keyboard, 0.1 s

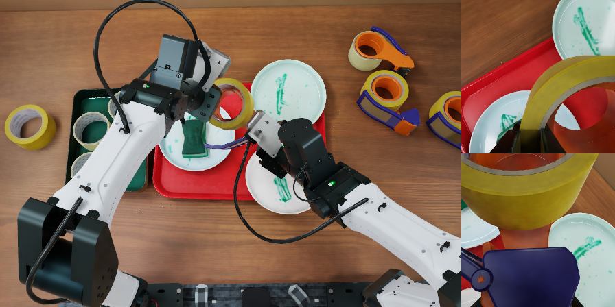R 67 748 303, -37 62 69, 63 -38 68, 39. L -58 711 379, 30 82 49, 84 2 -54, 13. Camera 890, -1 94 33, 100 2 0

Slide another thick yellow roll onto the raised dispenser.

R> f1 x39 L> r1 z12
